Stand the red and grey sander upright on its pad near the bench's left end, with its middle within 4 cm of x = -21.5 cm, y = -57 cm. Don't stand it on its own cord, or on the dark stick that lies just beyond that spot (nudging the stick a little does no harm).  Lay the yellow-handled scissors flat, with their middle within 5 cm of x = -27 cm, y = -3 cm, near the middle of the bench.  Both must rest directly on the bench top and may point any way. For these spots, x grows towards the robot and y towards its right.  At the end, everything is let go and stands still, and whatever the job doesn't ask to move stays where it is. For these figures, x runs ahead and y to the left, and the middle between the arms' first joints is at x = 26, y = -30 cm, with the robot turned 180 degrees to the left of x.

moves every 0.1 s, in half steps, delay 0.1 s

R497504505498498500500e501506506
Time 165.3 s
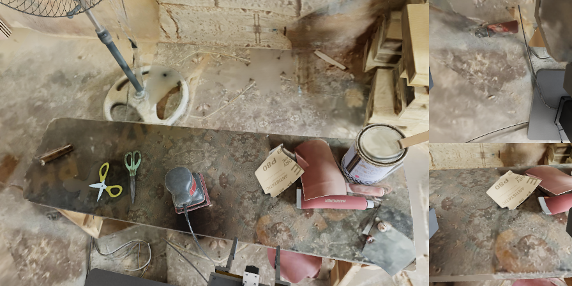C561 R493645271517537591598503480080e475619121 L284642323499600499599501487080e269619268

R487512522494494501500e502520526
R472522541490486502500e504536552
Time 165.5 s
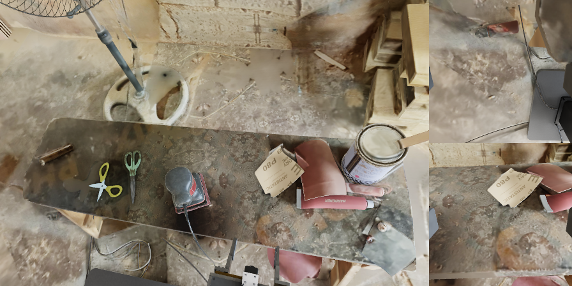C561 R492646272515539591598503482080e475620123 L284642323499600499599501487080e269619268

R457520562488478502500e509548578
R439512573486470502500e512554597
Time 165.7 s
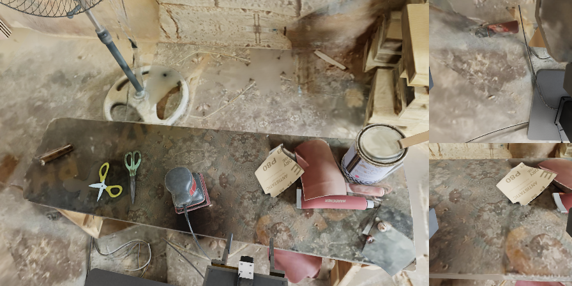C561 R488650277507545589600503491080e476625130 L284642323499600499599501487080e269619268

R420496582490460500500e515554613
R410478580494452499500e515548619
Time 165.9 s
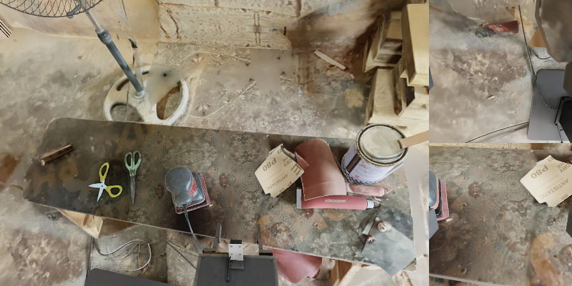C561 R479651285493550586600503506080e478630141 L284642323499600499599501487080e269619268

R402462571498448500500e516540623
R408448560504450497500e515528615
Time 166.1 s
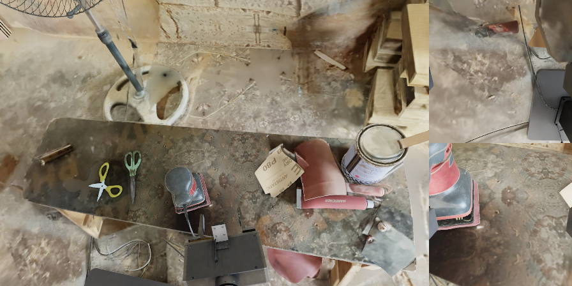C561 R468648291476552582596503526080e480634153 L284642323499600499599501487080e269619268

R422446543506456497500e512518599
R442452530508464497500e511510577
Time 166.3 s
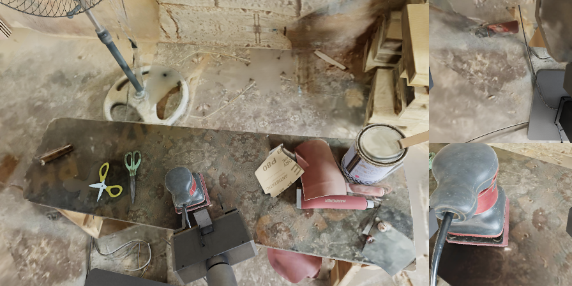C561 R459643295462551577590502543080e482636163 L284642323499600499599501487080e269619268

R464468518506478497500e506506548
R487486508504494497500e499502518
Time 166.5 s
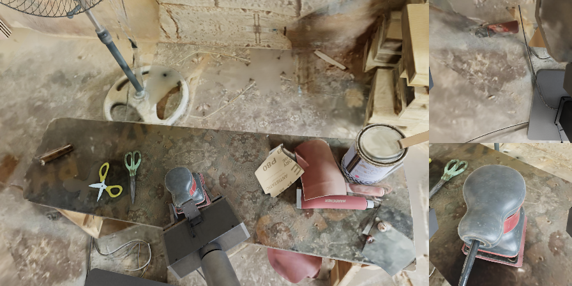C561 R455641297457550575587501550080e483637167 L284642323499600499599501487080e269619268

R497494505
hold
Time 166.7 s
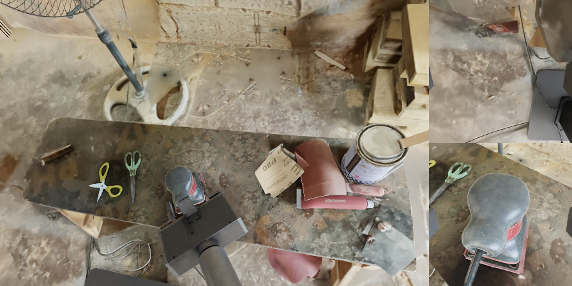C561 R455639297456550575586500551080e483637169 L284642323499600499599501487080e269619268

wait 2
R495510509
R490518514
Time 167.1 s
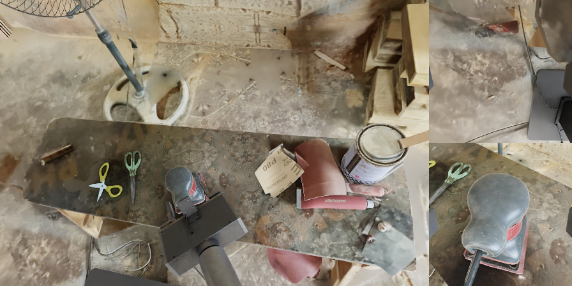C561 R454640298456550575586499551080e482637169 L284642323499600499599501487080e269619268

R486520514
R488514512
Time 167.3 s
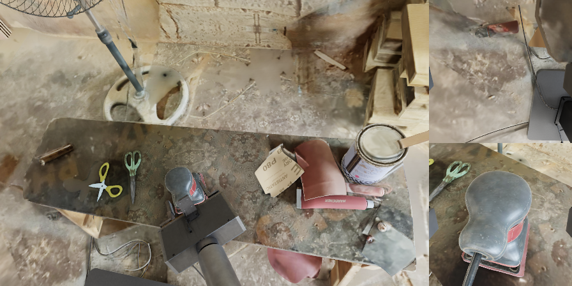C561 R453642299456550575586499551080e481638170 L284642323499600499599501487080e269619268

R488516512500502502500
R486518516
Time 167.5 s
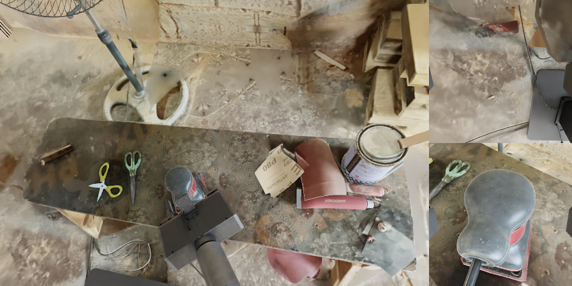C561 R452644301456549575586499550080e480638170 L284642323499600499599501487080e269619268

R485520517
R486518516
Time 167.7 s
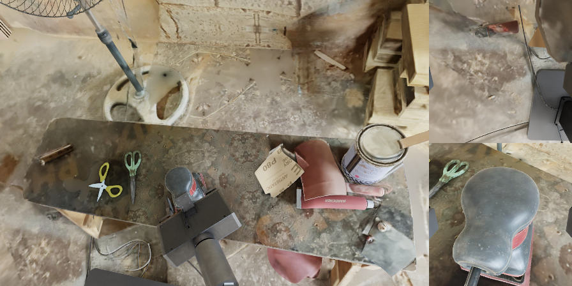C561 R451646302456549575587500550080e478638171 L284642323499600499599501487080e269619268

R488516514
R488516516
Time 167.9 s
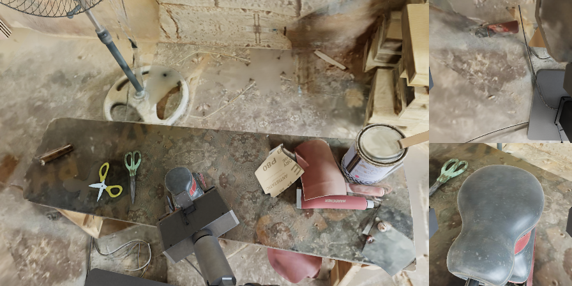C561 R450648304456549575587500550080e477638172 L284642323499600499599501487080e269619268

R487516518
R487516518
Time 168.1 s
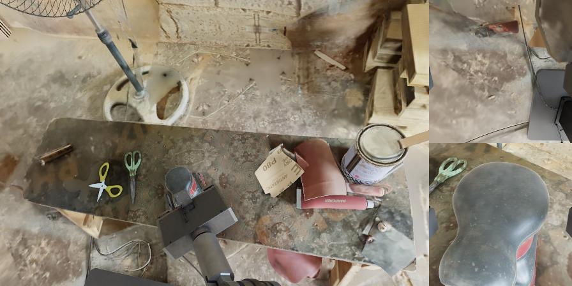C561 R449649305456549575587500550080e477638172 L284642323499600499599501487080e269619268

R492510511
R492510511
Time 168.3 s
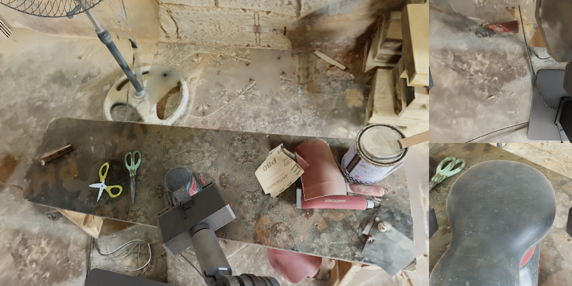C561 R448651307456549575587500550080e476639174 L284642323499600499599501487080e269619268

R489514518
R488510516
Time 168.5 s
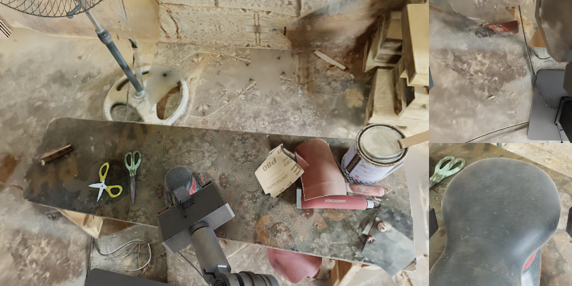C561 R447652308456549575587500550080e475639174 L284642323499600499599501487080e269619268

R490508514
R490510514
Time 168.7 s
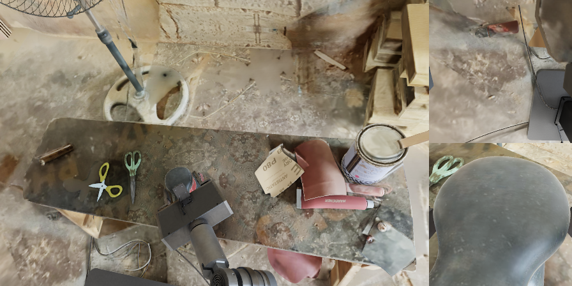C561 R446654310456549575587500550080e474639176 L284642323499600499599501487080e269619268

R493504509500500500460
R498500502500500500460
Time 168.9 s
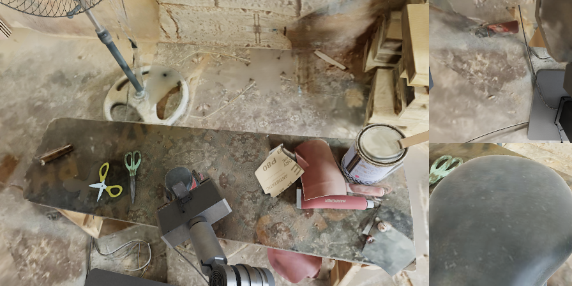C561 R446655311456549575587500550070e474639177 L284642323499600499599501487080e269619268

R500500500500500500460
R498500500500500500460
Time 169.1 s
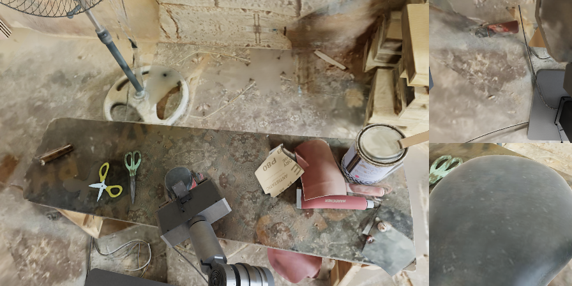C561 R446655311456549575587500550070e474639177 L284642323499600499599501487080e269619268

R498500500500500500460
R498476500
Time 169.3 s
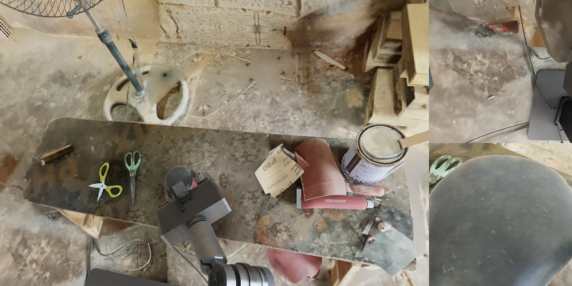C561 R446655311456550575587500550070e474639177 L284642323499600499599501487080e269619268

R500452502
R500448502
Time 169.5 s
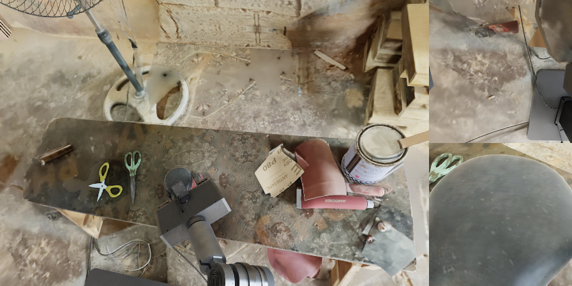C561 R445654310456551574586501550070e474639178 L284642323499600499599501487080e269619268

R501446506
R501468504
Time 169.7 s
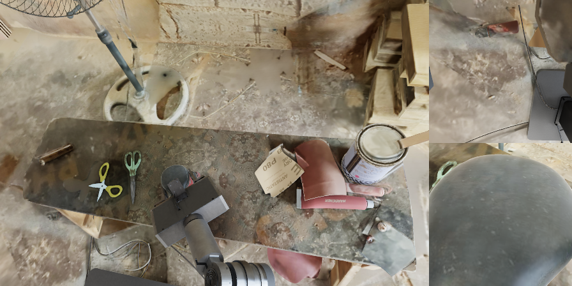C561 R445647310456551574586501551070e474639180 L284642323499600499599501487080e269619268

R501486504
hold
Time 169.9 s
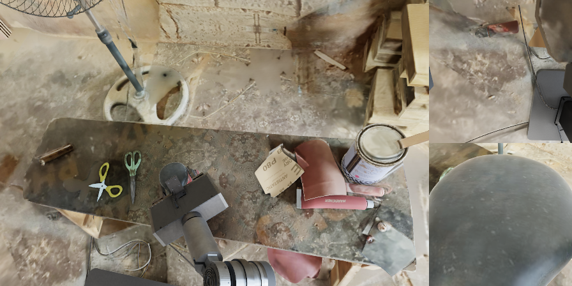C561 R445646310456551574586500550070e474639180 L284642323499600499599501487080e269619268

hold
hold
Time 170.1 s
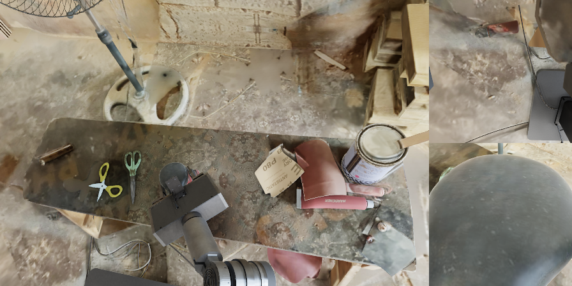C561 R445646311456551574586500550070e474639180 L284642323499600499599501487080e269619268

hold
hold
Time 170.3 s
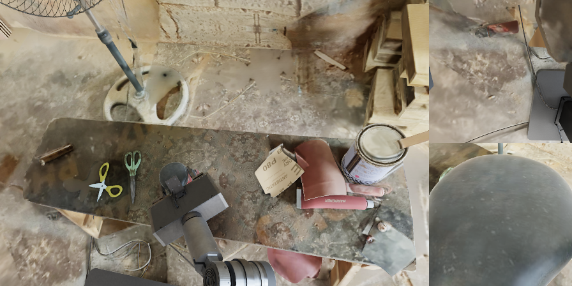C561 R445646311456551574586500550070e474639181 L284642323499600499599501487080e269619268

R491500506e495500505
R460502517497500507490e487500518
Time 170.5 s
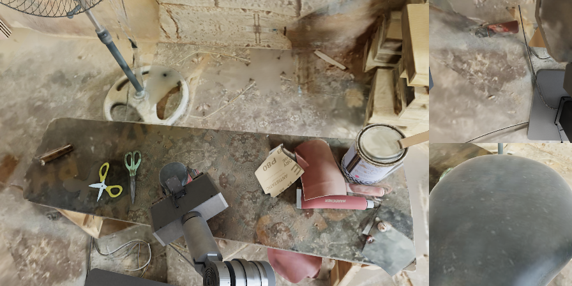C561 R445646311457551574586500550070e474639181 L284642323499600499599501487080e269619268

R416504532496498513490e478500536
R371504543494494515490e466498554
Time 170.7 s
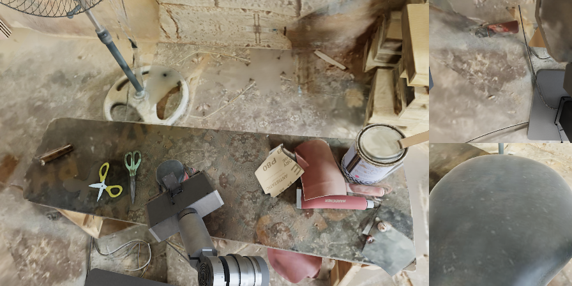C561 R437647315455550574587505550070e472639185 L284642323499600499599501487080e269619268

R333500546493490517490e457494570
R303494549493488517490e449488583
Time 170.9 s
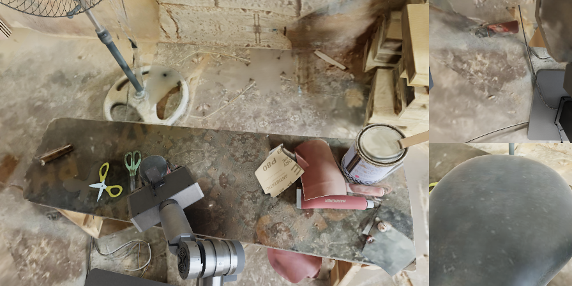C561 R421648319450549571585512551070e468638191 L284642323499600499599501487080e269619268

R281492538492484513490e444482590
R271488525493482509490e441474595
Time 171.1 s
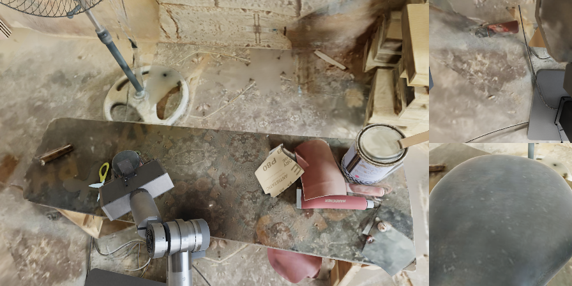C561 R399648324444549567582519555070e462637200 L284642323499600499599501487080e269619268

R268486516496484503490e439466597
R275488502500484498490e441458595
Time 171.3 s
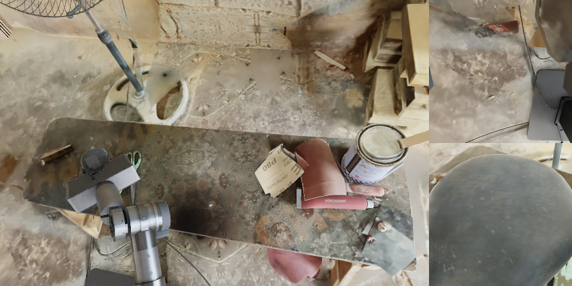C561 R375648326440549563578522558070e456634209 L284642323499600499599501487080e269619268

R294494493505484493490e442454589
R323502486508484489490e446450580
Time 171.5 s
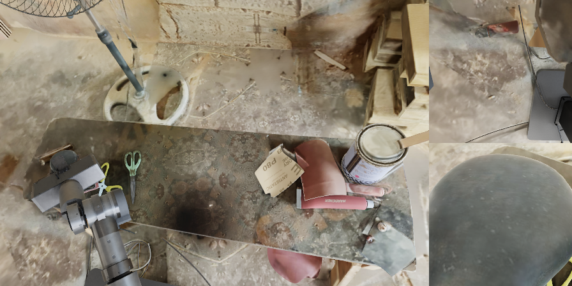C561 R358648325438550560576521561070e452631216 L284642323499600499599501487080e269619268

R352504486510486486490e451448573
R381506493514490484490e456448564
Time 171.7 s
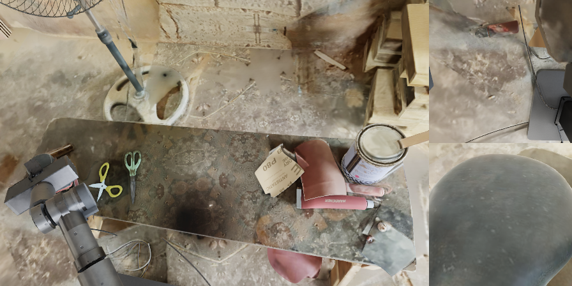C561 R338649324437551559574515566070e445624226 L284642323499600499599501487080e269619268

R410506496516490485490e462454551
R435504501514492488490e470462539
